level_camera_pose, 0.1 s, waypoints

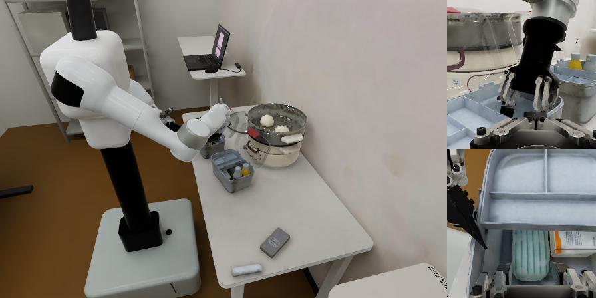R -87 794 1084, -24 89 38, 87 2 50, 49. L -132 724 1072, 89 19 -41, -42 0 -91, 0. Camera 822, 0 59 80, 100 0 0
R478699521476589538587502550049 L467681518589519459458500409000

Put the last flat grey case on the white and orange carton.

R481691521479586545588497547051 L467682518589520460459501409000
